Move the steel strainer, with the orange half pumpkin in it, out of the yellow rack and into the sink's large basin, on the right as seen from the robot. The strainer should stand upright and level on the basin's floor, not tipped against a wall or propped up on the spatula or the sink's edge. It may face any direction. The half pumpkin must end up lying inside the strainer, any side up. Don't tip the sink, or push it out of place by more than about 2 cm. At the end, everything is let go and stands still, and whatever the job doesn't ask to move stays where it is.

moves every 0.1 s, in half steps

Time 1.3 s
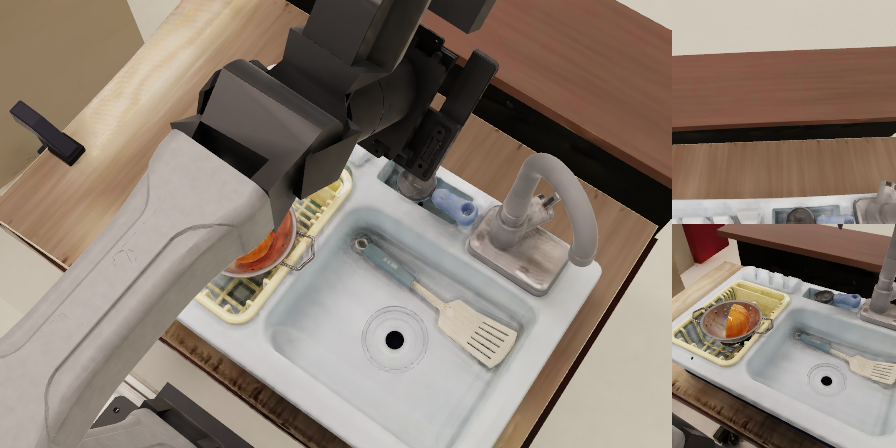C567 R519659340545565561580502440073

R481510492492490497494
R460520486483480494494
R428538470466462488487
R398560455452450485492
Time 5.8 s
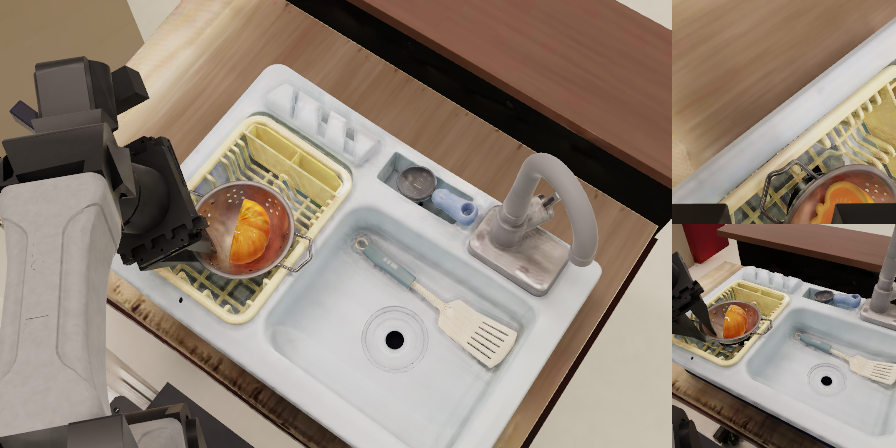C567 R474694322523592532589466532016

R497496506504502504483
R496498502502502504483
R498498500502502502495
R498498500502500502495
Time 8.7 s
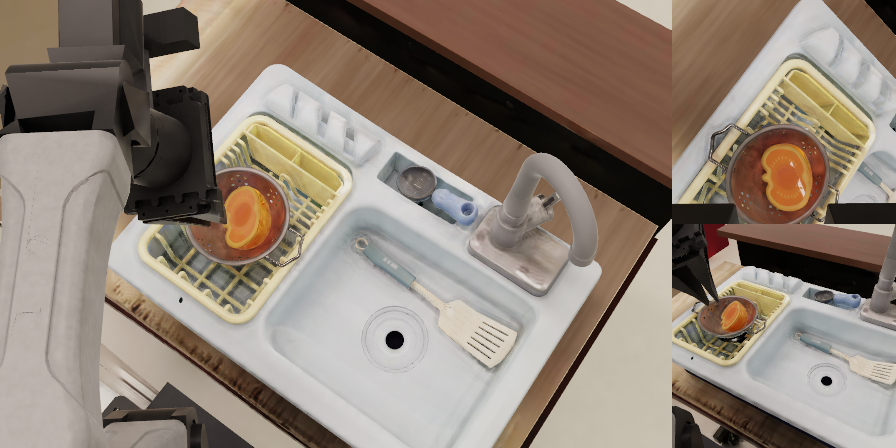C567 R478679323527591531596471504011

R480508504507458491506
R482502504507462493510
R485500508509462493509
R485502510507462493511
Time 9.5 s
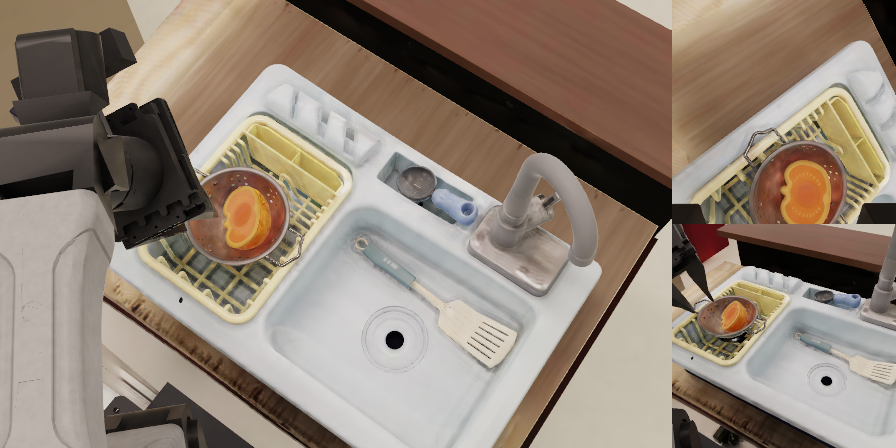C567 R474680324520588544588465531029

R489500505504480498500
R492500503502486498500
R494502501500490498500
R494502499500492498500
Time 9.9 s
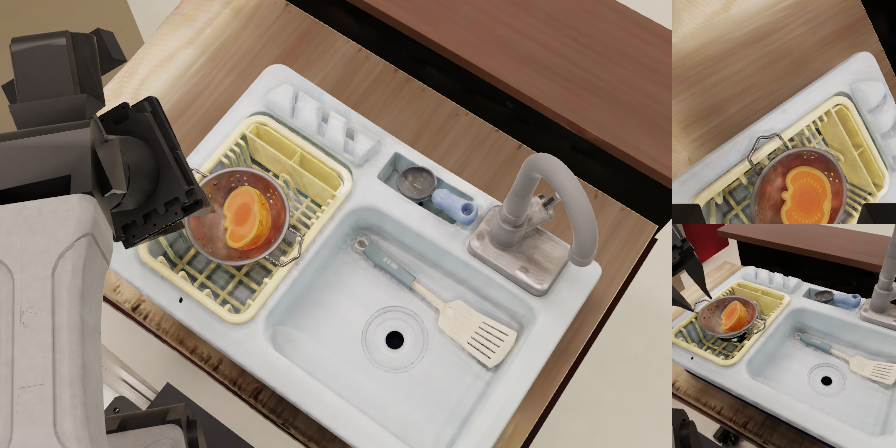C567 R473680325518587545587464534029

R494502499500492498500
R496502498500494500500
hold
hold
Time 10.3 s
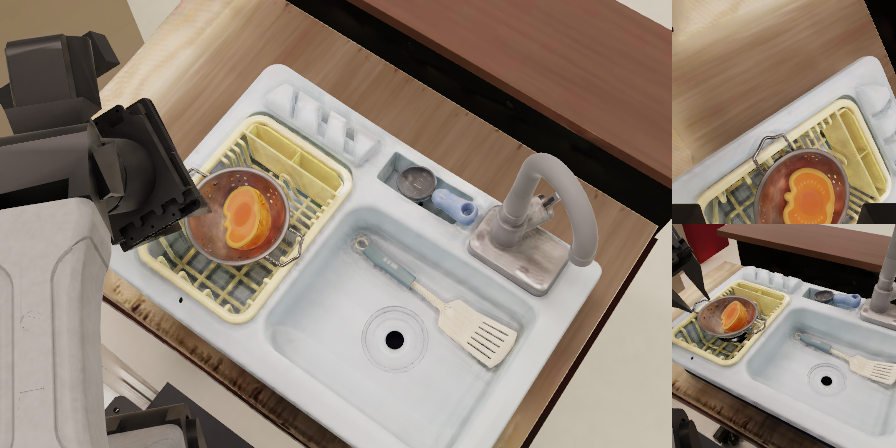C567 R473680325517587546586464537029

hold
hold
hold
R502514498
R502528496
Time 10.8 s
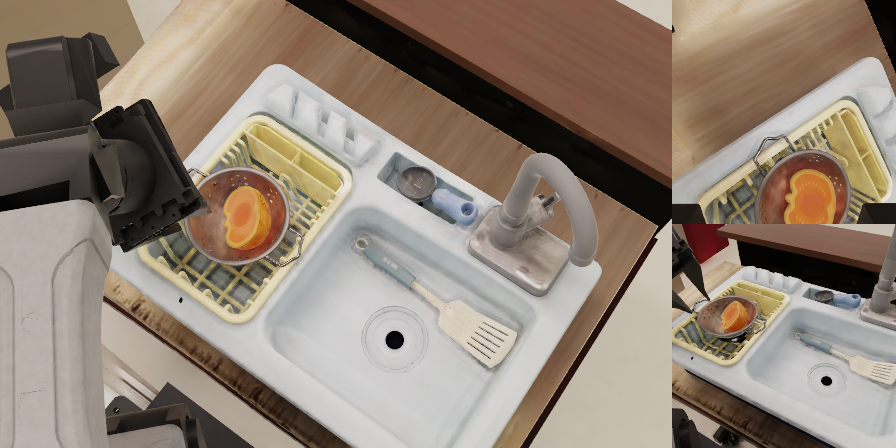C567 R473681324517587546586464537029

R502540496
R502540500
R501524506
R499518510
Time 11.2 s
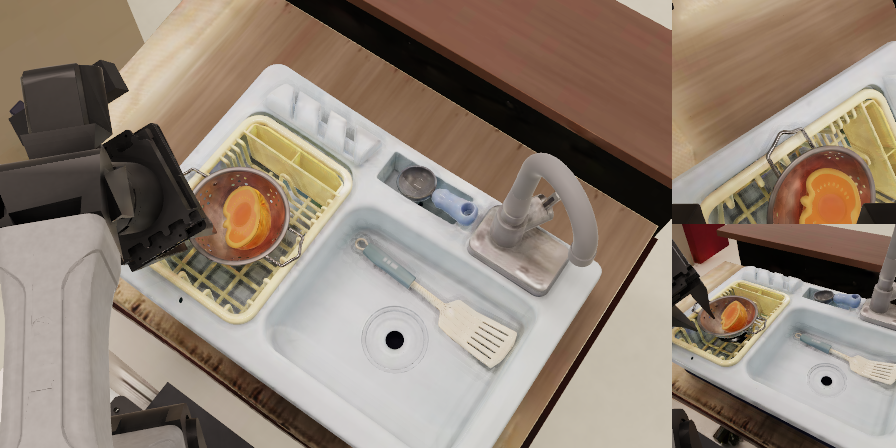C567 R473688323517588544586465538029

R499516512506500499500
R501520508
R501518506
R501514506
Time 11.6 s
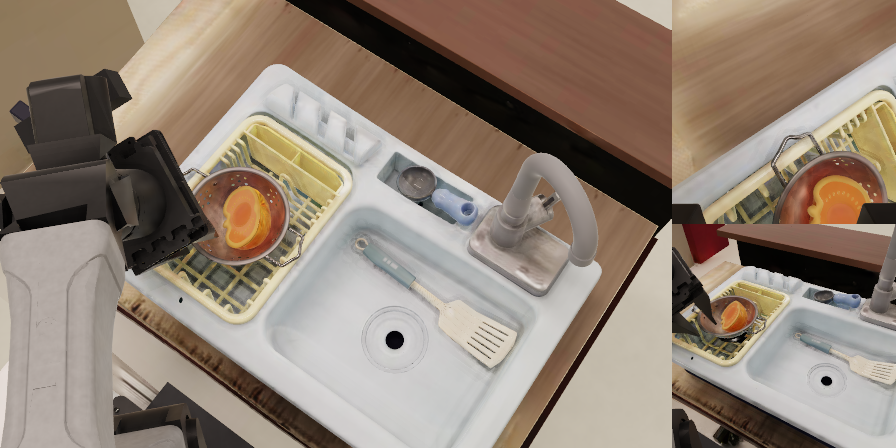C567 R473692323517588545586464538029

R503512508
R503514508
R503512506
R503508506502502500493
